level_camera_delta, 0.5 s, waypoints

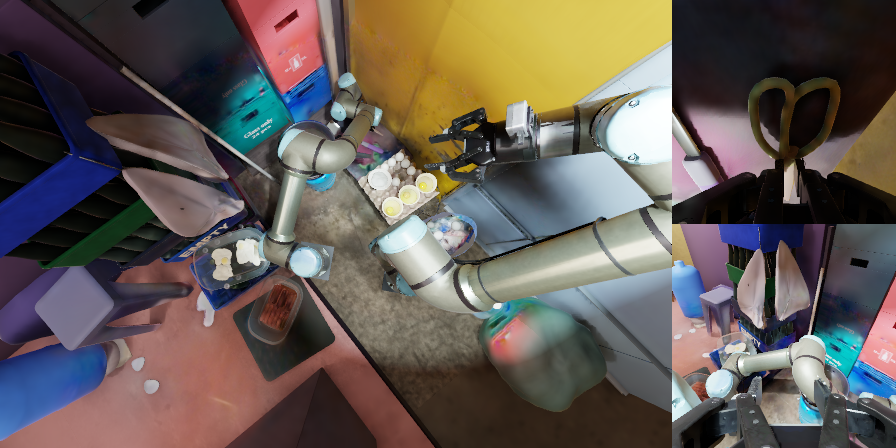R 159 526 207, -82 57 10, 12 1 99, 55. L 84 1315 668, 42 86 -29, 55 1 83, 12. Camera 1439, -8 99 11, 100 8 0

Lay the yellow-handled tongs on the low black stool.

R500500500500500500501 L500503501500500500523
